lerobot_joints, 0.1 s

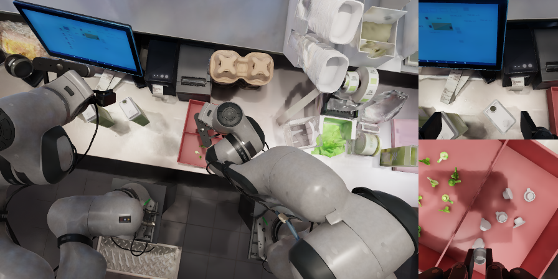R joints 28 6 12 -149 -7 157 -72, 347 -11 88, 5 2 -100, 88 46 6, 17. L joints 8 -63 3 -162 -1 126 11, 348 366 395, 46 2 -89, 0 -100 -3, 89. Camera 183 15 1104, 11 2 -99, 16 -99 0
{"right_j1.pos": 27.5, "right_j2.pos": 5.9, "right_j3.pos": 12.2, "right_j4.pos": -148.7, "right_j5.pos": -6.8, "right_j6.pos": 157.5, "right_j7.pos": -72.2, "right_grip.pos": 19, "left_j1.pos": 8.3, "left_j2.pos": -62.9, "left_j3.pos": 3.2, "left_j4.pos": -162.1, "left_j5.pos": -0.8, "left_j6.pos": 126.4, "left_j7.pos": 11.0, "left_grip.pos": 100}

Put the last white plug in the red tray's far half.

{"right_j1.pos": 24.5, "right_j2.pos": 12.5, "right_j3.pos": 13.2, "right_j4.pos": -145.2, "right_j5.pos": -8.2, "right_j6.pos": 162.0, "right_j7.pos": -87.5, "right_grip.pos": 0, "left_j1.pos": 8.3, "left_j2.pos": -62.9, "left_j3.pos": 3.2, "left_j4.pos": -162.1, "left_j5.pos": -0.8, "left_j6.pos": 126.4, "left_j7.pos": 11.0, "left_grip.pos": 100}
